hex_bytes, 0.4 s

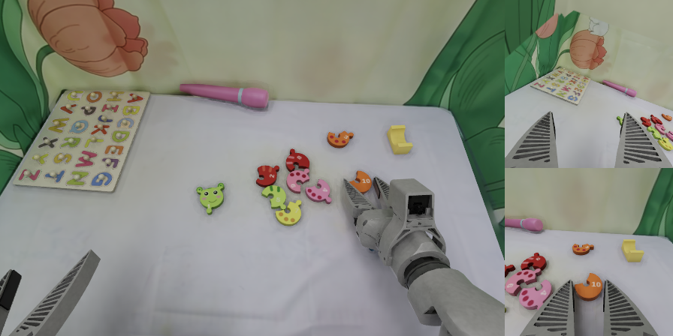R 209 546 294, -3 54 84, 100 -1 4, 54. L -279 406 96, 1 39 92, 95 -29 11, 119. Camera 562, -2 85 53, 100 3 0

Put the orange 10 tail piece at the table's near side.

8017F37FF800800800BD480080080080080080001D
